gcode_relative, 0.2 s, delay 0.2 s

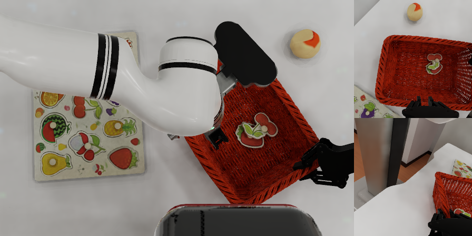R 174 -174 80, -19 72 -67, 81 51 31, 14. L 243 2 127, -1 -5 -100, -80 -60 4, 20. Camera 139 39 851, 17 2 -99, 1 -100 -2

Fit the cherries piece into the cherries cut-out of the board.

T1 G91 G1 X0.0 Y0.0 Z0.0 A0.0 B0.0 C0.0 S10.2
T2 G91 G1 X4.8 Y-29.3 Z-2.9 A-0.2 B-0.2 C-1.1 S20.2
